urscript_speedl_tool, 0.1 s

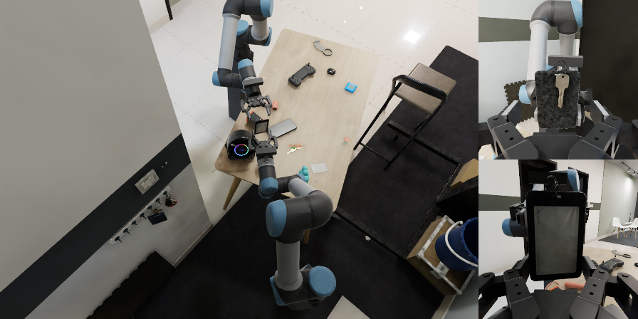R 98 1247 775, -9 1 100, 100 0 9, 63. L 88 1195 831, 23 15 -96, -97 0 -23, 85. Camera 1562, 0 89 45, 100 1 0

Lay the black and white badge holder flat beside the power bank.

speedl(in_tool([0.000, 0.000, 0.000, 0.00, 0.00, 0.00]), a=5) # right
rq_move(185) # right
speedl(in_tool([-0.002, 0.006, 0.081, 0.00, 0.00, 0.00]), a=5) # left
rq_move(0) # left
